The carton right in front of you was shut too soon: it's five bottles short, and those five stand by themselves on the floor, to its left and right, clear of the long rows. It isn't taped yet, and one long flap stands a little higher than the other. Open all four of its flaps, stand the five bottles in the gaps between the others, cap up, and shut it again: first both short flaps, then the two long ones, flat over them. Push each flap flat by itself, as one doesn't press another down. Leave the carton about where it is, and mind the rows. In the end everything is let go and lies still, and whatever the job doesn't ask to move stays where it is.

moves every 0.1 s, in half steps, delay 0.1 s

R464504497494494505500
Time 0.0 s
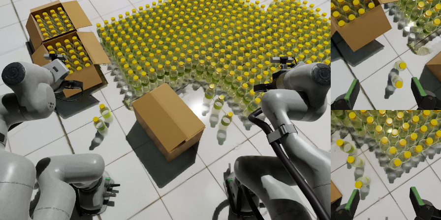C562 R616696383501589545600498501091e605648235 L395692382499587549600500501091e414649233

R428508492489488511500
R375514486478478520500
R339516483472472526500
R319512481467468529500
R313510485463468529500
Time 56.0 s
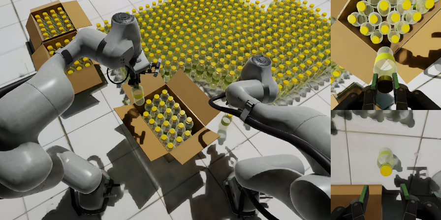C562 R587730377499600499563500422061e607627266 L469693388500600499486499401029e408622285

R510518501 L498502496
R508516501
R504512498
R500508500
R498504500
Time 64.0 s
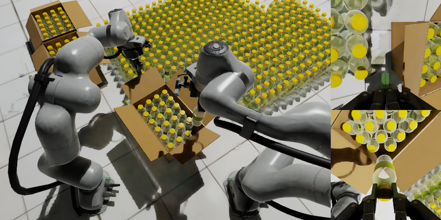C562 R541694359501600502515498599030e625628274 L464732432523593471557463426000e423637339

R495492494 L500504502
R497492494 L500504502
R498494496
R498496498
hold
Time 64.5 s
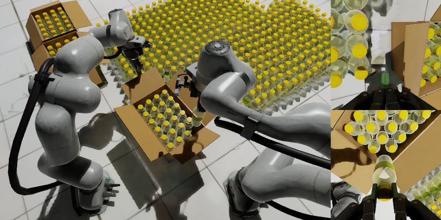C562 R540693358500600501514499599030e626628274 L464732432523593471557463427000e423637339

hold
hold
hold
hold
hold
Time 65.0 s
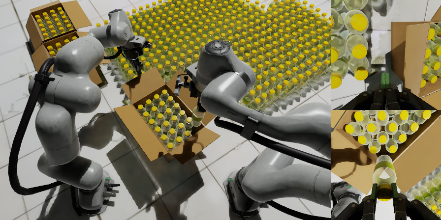C562 R540693358499600501514499599030e626628274 L464732432523593470557462427000e423637339

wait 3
R502522500
R502548498
R502582498
R502608498
R506626497
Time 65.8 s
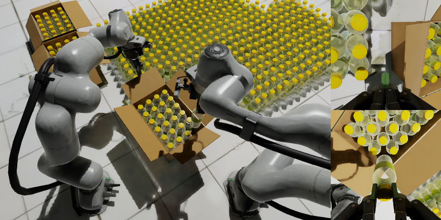C562 R540699358499600501514499599030e626628274 L464732432523593470556462426000e423637339

R510634497
R512640497
R512644497
R508642497
R504640498
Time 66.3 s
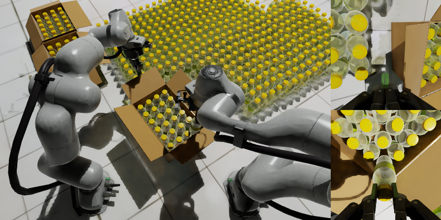C562 R542725357499600501514500599030e623627276 L464732432523593471556462426000e423637339

R502624498
R500610500
R500586500
R500568500
R498544500500500498514
